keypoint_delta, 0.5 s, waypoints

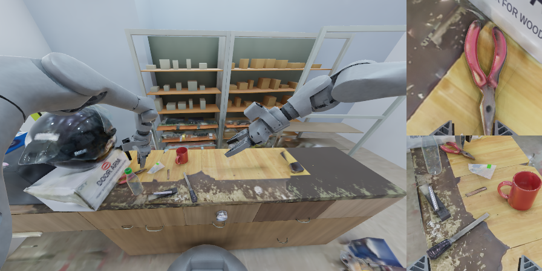R 116 328 410, -65 74 18, 27 0 96, 80. L -386 542 513, -31 95 -2, -62 -19 76, 34. Base. Camera 636, 0 54 84, 100 0 0

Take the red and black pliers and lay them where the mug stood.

R500500500498500496501500504 L524459498496498505501500498 B500500500
